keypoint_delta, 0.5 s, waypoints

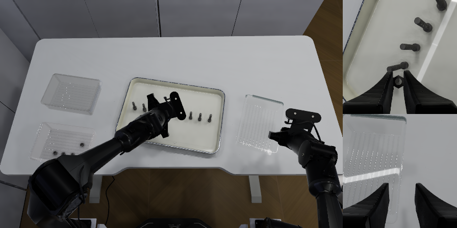R 344 748 291, 12 82 56, 98 0 -21, 29. L -50 789 390, 9 82 57, 34 51 -79, 12. Camera 869, -2 90 44, 100 2 0

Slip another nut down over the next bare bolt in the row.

R500500500496500501504500499 L507511524492496509499508490
